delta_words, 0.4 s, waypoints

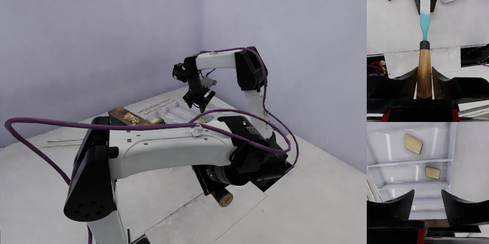R 67 533 829, 27 90 33, 72 3 -69, 71. L 66 451 344, -26 72 64, 87 -12 48, 33. Camera 633, 0 60 80, 100 0 0

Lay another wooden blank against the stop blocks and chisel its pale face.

R right 26 down 19 away 11 tipnear 1 cw 7 tipright 3 close 1 L right 0 close 11
